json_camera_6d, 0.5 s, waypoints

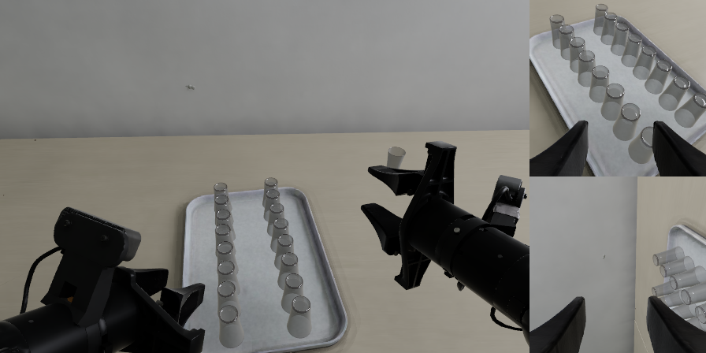R 137 19 432, -40 -38 84, -5 92 39, 44. L -97 121 391, 44 -2 90, 88 20 -43, 45. Camera 462, -2 -78 -63
{"right": {"position": [0.137, 0.019, 0.432], "rotation": [0.915, -0.114, 0.388, -0.051, 0.919, 0.390], "gripper": 0.044}, "left": {"position": [-0.097, 0.121, 0.391], "rotation": [0.170, -0.980, -0.103, 0.882, 0.198, -0.428], "gripper": 0.045}}

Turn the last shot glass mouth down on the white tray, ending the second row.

{"right": {"position": [0.137, 0.019, 0.432], "rotation": [0.914, -0.115, 0.390, -0.050, 0.919, 0.390], "gripper": 0.045}, "left": {"position": [-0.165, 0.098, 0.386], "rotation": [0.142, -0.983, -0.114, 0.898, 0.176, -0.403], "gripper": 0.045}}
